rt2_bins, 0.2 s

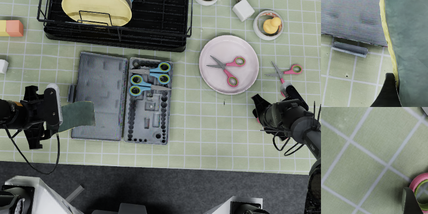R 274 -355 14, 9 -14 -99, -79 -62 1, 31. L 210 225 101, 6 -34 -94, -98 -21 1, 53. Camera 144 17 864, 16 -7 -98, 8 -99 9

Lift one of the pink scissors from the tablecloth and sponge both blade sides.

0 128 128 133 128 128 128 255 128 128 128 128 128 128 222
